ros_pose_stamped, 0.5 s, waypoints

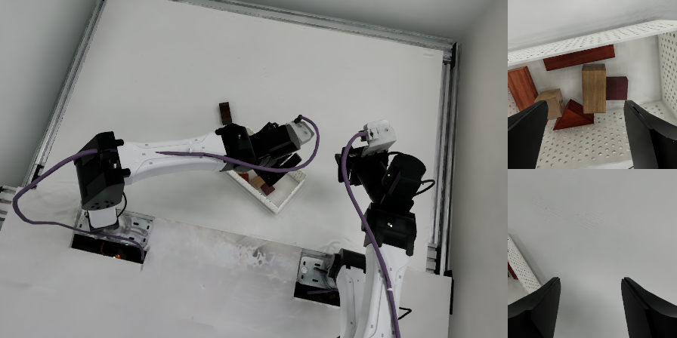R 266 -253 205, 79 39 -48, 44 -90 -1, 52. L 231 -71 114, 37 -30 -88, -64 -77 -1, 64. Camera -31 -84 998, 26 5 -96, 21 -98 0
right_pose: {position: {x: 0.2662, y: -0.2527, z: 0.2050}, orientation: {x: -0.838, y: -0.190, z: -0.497, w: 0.120}}
right_gripper: {position: 0.0518}
left_pose: {position: {x: 0.2307, y: -0.0712, z: 0.1135}, orientation: {x: 0.911, y: -0.332, z: 0.230, w: 0.081}}
left_gripper: {position: 0.0635}

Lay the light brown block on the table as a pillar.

right_pose: {position: {x: 0.2662, y: -0.2530, z: 0.2050}, orientation: {x: -0.838, y: -0.190, z: -0.497, w: 0.120}}
left_pose: {position: {x: 0.2290, y: -0.0774, z: 0.0569}, orientation: {x: 0.911, y: -0.324, z: 0.241, w: 0.083}}
left_gripper: {position: 0.0634}
